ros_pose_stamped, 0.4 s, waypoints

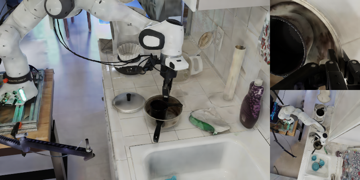R 673 -331 72, -8 -15 -99, 43 89 -17, 6. Camera 351 -1324 870, 14 80 -59, 98 -18 0
pose: {position: {x: 0.6727, y: -0.3314, z: 0.0719}, orientation: {x: -0.223, y: -0.971, z: 0.083, w: 0.022}}
gripper: {position: 0.0058}

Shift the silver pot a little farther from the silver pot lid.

pose: {position: {x: 0.6560, y: -0.3392, z: 0.0679}, orientation: {x: -0.222, y: -0.971, z: 0.084, w: 0.021}}
gripper: {position: 0.0000}
